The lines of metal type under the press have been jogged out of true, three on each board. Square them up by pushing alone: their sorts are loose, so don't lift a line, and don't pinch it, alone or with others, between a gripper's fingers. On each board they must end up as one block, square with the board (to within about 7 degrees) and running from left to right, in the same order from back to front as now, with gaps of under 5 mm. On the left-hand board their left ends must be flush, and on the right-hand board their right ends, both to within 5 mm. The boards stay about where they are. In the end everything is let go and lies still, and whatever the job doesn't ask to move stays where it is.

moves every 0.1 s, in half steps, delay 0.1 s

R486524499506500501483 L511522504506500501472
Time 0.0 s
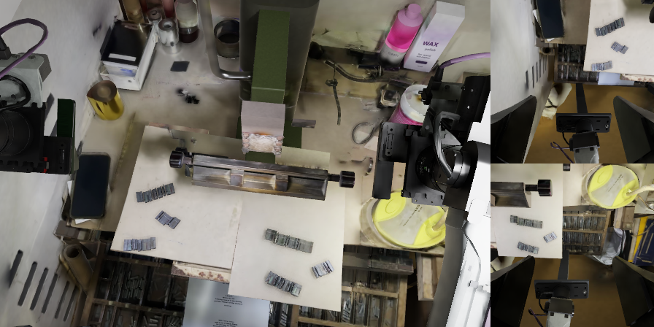C565 R563649312506586550600498491087 L426651322505588547600499492087

R473548497513500502484 L519546507513500502472
R459564497520500500490 L530564511518498501483
R454550506534502498500 L532554521531496501500
R458540518540506497500 L530546531537494502500
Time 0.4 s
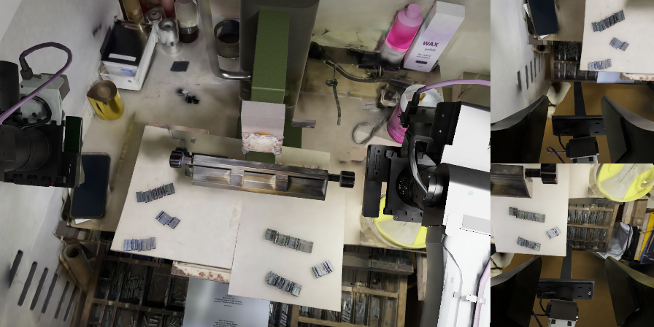C565 R558661308503588548600500493071 L430662320506589545600498491059

R463540523542508495500 L529546537539494501500
R468542526542510495500 L528546542538492499500
R468546526540512495500 L528548544540492499500
R483516529536512496500 L517520540535492500500
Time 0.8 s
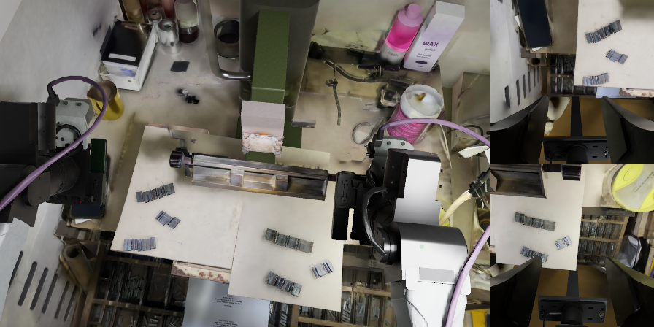C565 R549674306503582558600500495071 L436675321506584554600499490059

R483514531536512496500 L519518539534492498500
R479522530538512497500 L522520543536492498500
R469544518536510498500 L528544534536492498500
R481520518530512499500 L519524529530494499500
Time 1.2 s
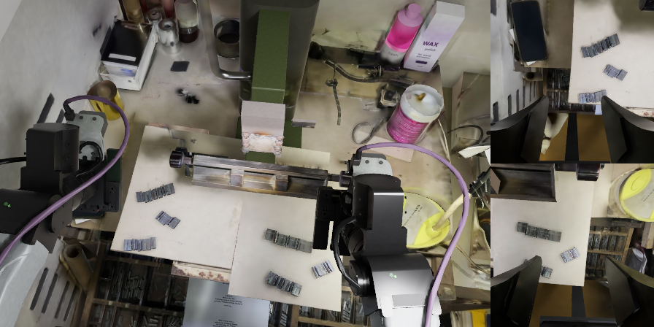C565 R544683306504576565600499495071 L439685323505578562600500491059

R482514526535514500500 L518518535534492498500
R477518529538514499500 L522516543538492497500
R467542520538512499500 L529538536538492497500
R479520520533514500500 L520520533530492497500
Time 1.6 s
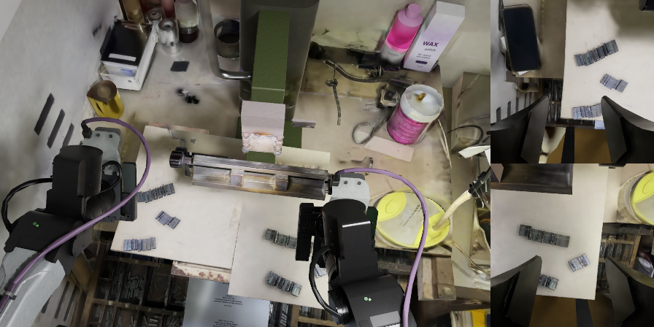C565 R540691306505571571600498495071 L443693324505574568600501491059

R483512527535516502500 L521512539534492496500
R477514531539516503500 L524512544538492495500
R467536520541514503500 L531536537538492495500
R479518520533514504500 L520522531530492495500
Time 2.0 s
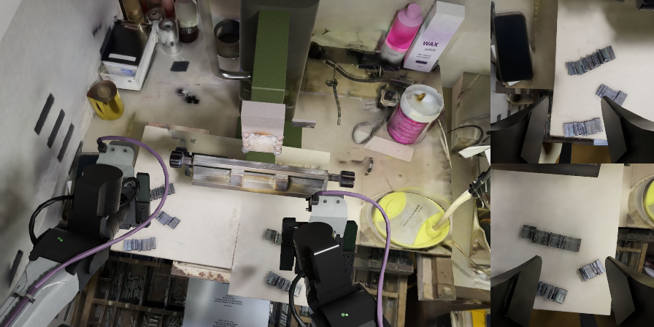C565 R534701305506565576600496495071 L447702326505567574600502492059

R482504526536516506500 L519512537530490495500
R481494532538518507500 L518500542533490494500
R478512522534514506500 L520510535530492495500
R481512520527514505500 L515512528526494495500
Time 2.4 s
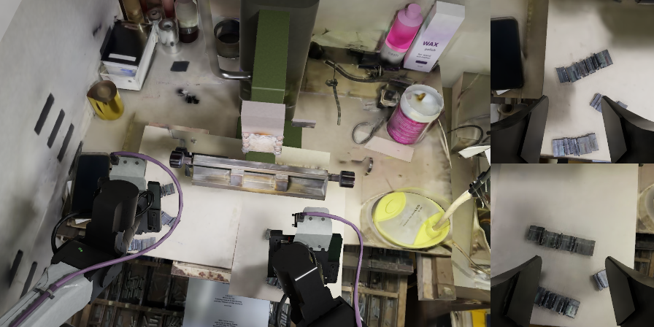C565 R529710305507556583600496495071 L450711327504561579600502492059

R488502523526514508500 L514498530525492493500
R488490524526514510500 L513490528523494494500
R489490520524512508500 L512490524521494494500
R491488518522510508500 L510492521519494495500
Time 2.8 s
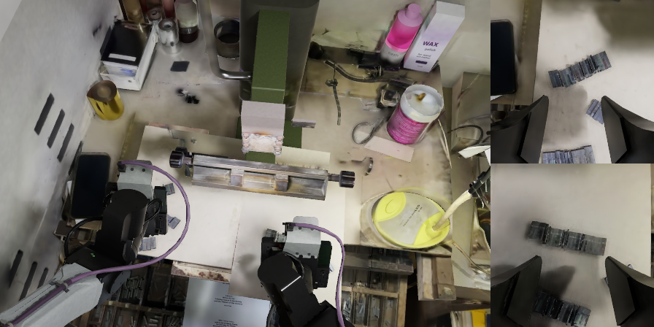C565 R527715305509552585600495493071 L452715329504556582600502493059

R492492514519510507500 L507496517515494495500
R494494511519510507500 L507496517515494495500
R492496512517510505500 L507496517515494495500
R496494511515510505500 L506496513513496496500
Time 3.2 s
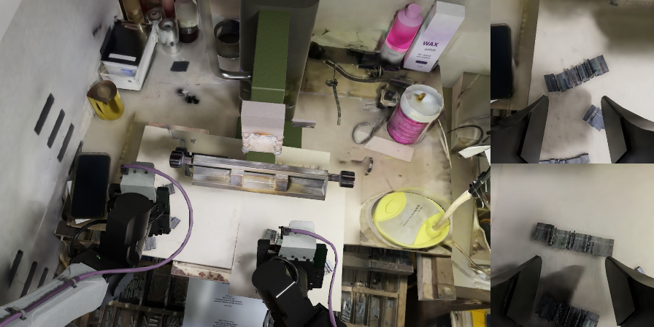C565 R525717305509549587600496493071 L453717330504554584600502494059

R498486513515510505500 L504492511511496496500
R502482512513510506500 L502486512511496496500
R502484510511508506500 L502486510510496498500
R503486508511508504500 L501490508508496499500
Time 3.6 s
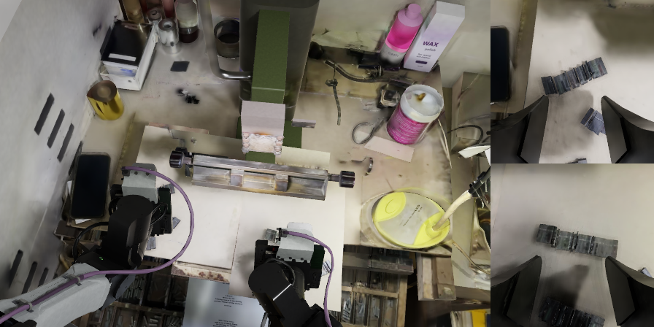C565 R524718306509547588600497491071 L454717330504551586600501494059

R503488508509508504500 L501492506508496499500
R503490506507506503500 L499494506506496499500
R503494504504504501500 L499494504
L500496502
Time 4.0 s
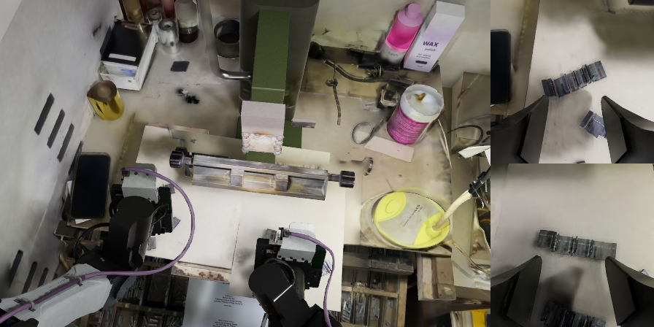C565 R524716307511544589599499489071 L454717331503549587600501495059

L500496502
hold
R500504498
hold
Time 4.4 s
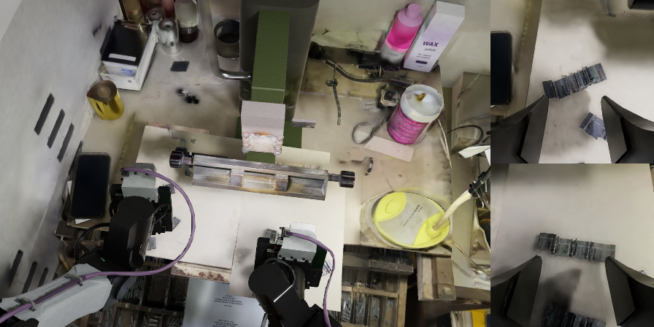C565 R524716307512543590599499488071 L454716331503548587600501496059

hold
hold
hold
R499510494 L499516496
R498518490500502502500 L501532492
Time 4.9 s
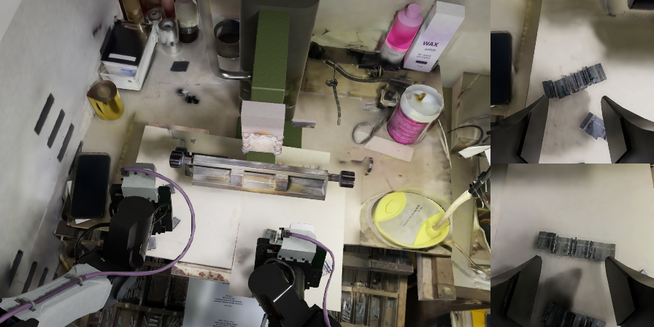C565 R524716307511543590599499488071 L454716331503548588600501496059

R498524490500500500500 L501538492
R498520498 L503532495
R497510505 L510508508504504497500
R495504505 L510504510502508500500
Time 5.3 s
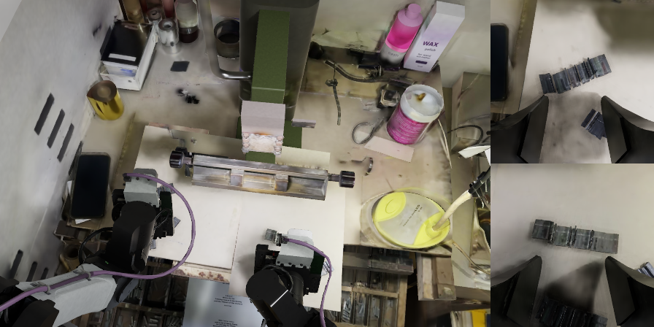C565 R524720305511544589599497489071 L454721331503549587600501496059

R497504507500498502500 L506504513500516500500
R499504508 L506504521500524500500
R503504516 L501502530502528500500
R504502522498494498500 L502502534502530502500
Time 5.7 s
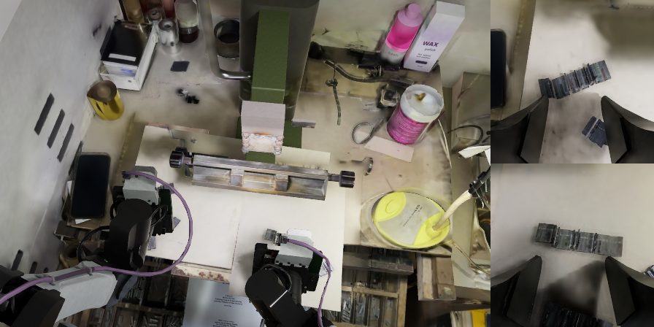C565 R524721306511542590599499488071 L454721333506548588600500493059

R505502528498494498500 L505500538502528502500
R501500530496492499500 L509500541502524502500
R499500527496492499500 L511500537502518502500
R494498525496492499500 L512498532502512502500
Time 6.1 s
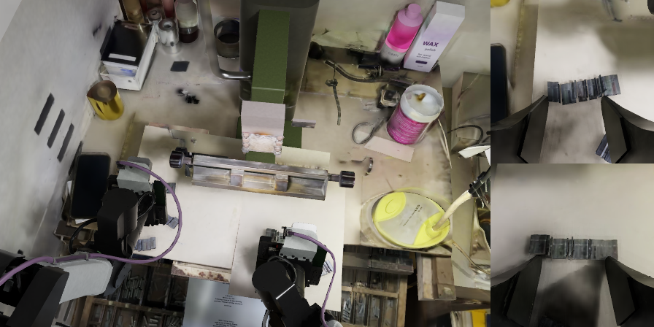C565 R526721309513542590599500486071 L452721338512546588599500487059

R492498522496492499500 L510498525500510502500
R491498520496492499500 L510498521500508502500
R493498516498494498500 L509498515500508502500
R492496514 L506500513500508502500
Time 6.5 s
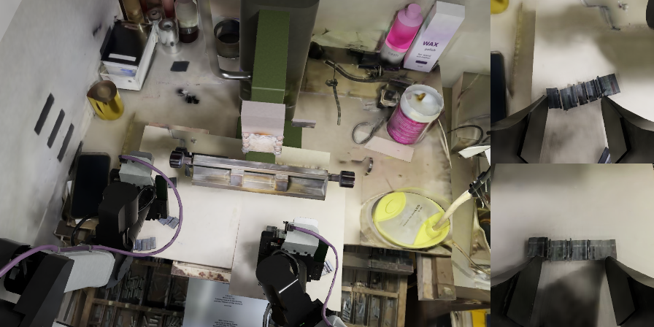C565 R527721311513542590599500486071 L452721341513545588599500486059

R491494504 L504494499500508502500
R489492494496494499500 L504488487500508502500
R490482488496494499500 L501466482500508502500
R491472485 L499444474498508502500
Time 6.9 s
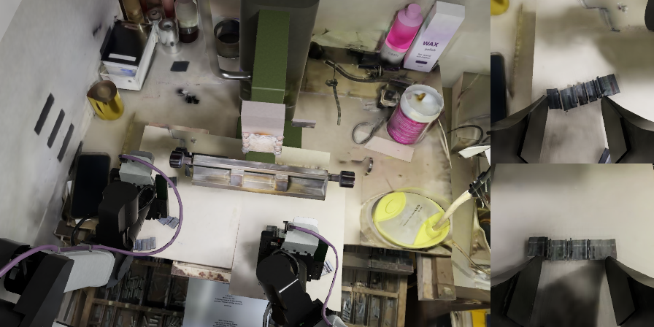C565 R526720311513542590599499486071 L452720341513544589599500486059

R493462485 L510452452494512503461
R498458486 L522478427489516504461
R513464494491498497460 L528510408483518507476
R528476499487496496460 L534534392477520508500
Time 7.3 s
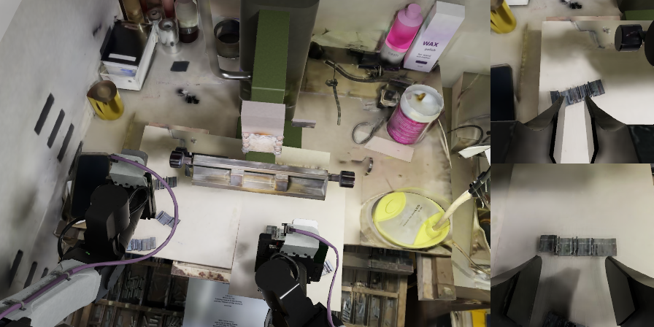C565 R525714309509541591599502489064 L454708337517539591598499482021

R535490500485492495460 L525538402479516508500
R541498505481484493467 L515544416481510507500
R536500510479476496474 L507550428483506507500
R522498510484474499494 L501546447485502507500
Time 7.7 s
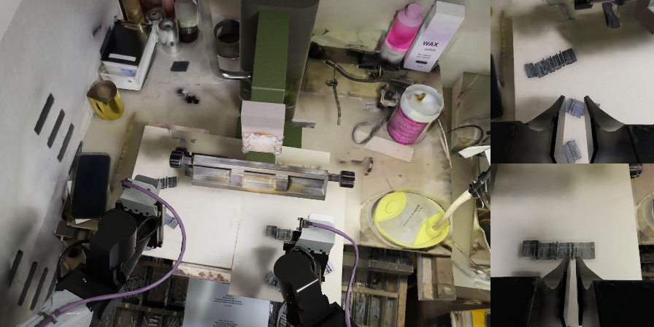C565 R533713310513544589599500486003 L460710323526543587596500472021

R510500508484470501500 L494536468489500506500
R500496510488468500500 L491522485492498503500
R504492513490472502500 L492520489494498503500
R502488514492474501500 L494518489
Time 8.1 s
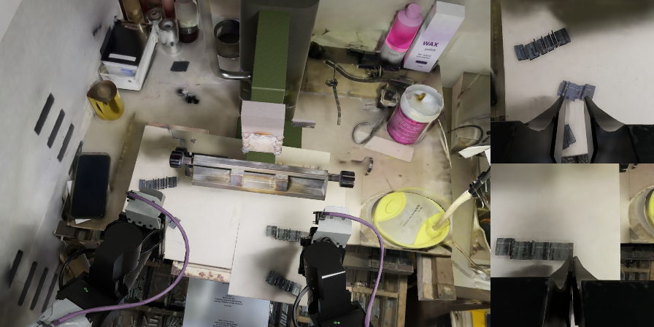C565 R539715310509551585600499491000 L460714319526546585596500471021

R494486513494476503500 L496518491
R490492510496478503500 L497514492
R489498508496480503500 L499514494
R494500509496484501500 L499512496
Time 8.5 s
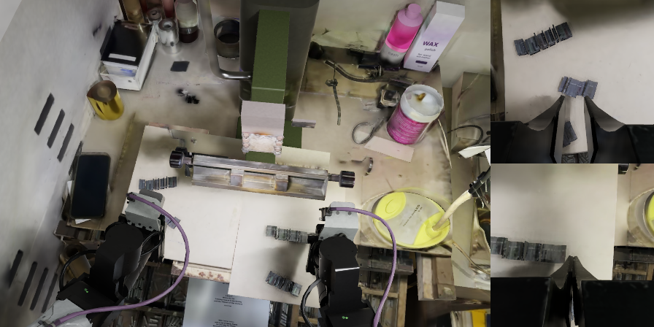C565 R541716311504554584600499496000 L460715318525548584596501472021

R498500511498486502500 L499512496
R496496513500486502500 L502508498
R495488515505488503500 L502504498
R489484516507488503500
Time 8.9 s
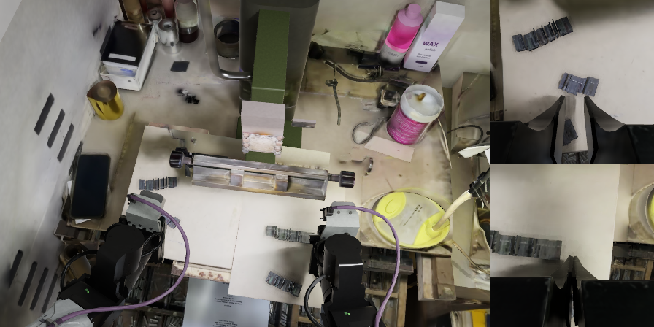C565 R543719311503558582600498498000 L459717318524549584596501472021

R489482516507488503500
R491482516507490503500
R490482514507490503500
R492482514507492503500
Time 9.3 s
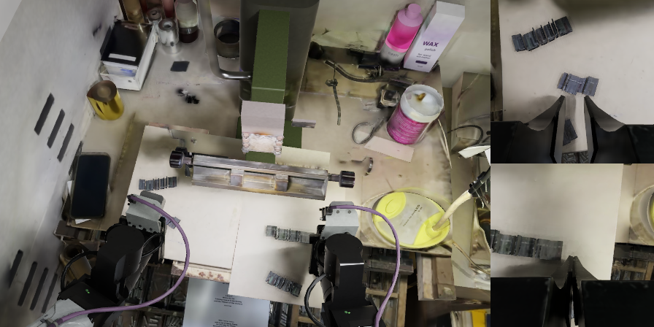C565 R542719311501558582600499500000 L460717318524549584596501472021

R492482514507492503500
R494484511504494501500
R496486511
R497486509
